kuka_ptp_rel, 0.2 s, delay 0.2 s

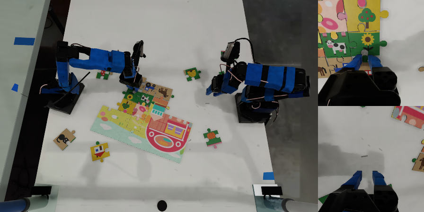R joints 17 -50 62 66 17, 28 -175 58, 5 20 -98, -3 98 20, 18. L joints -24 21 6 63 154, 46 98 21, 0 -1 -100, 30 95 -1, 10. Camera -262 -18 636, 37 2 -93, 8 -100 1

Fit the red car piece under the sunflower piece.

R: GRIP(17.4)
L: PTP_REL {A1 0.04, A2 0.09, A3 0.00, A4 -0.06, A5 0.00}
L: GRIP(8.1)
